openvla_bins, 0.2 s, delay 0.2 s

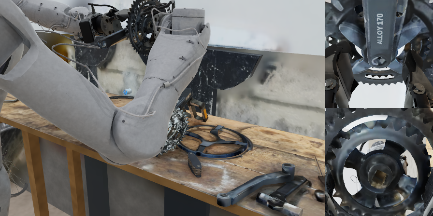R -34 -255 943, -38 -29 88, -1 95 31, 104. L -94 -253 950, 79 20 -58, 15 85 50, 53. Camera 360, 0 -95 -32

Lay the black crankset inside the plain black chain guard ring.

128 128 128 128 128 128 134 131 129 126 128 128 128 114
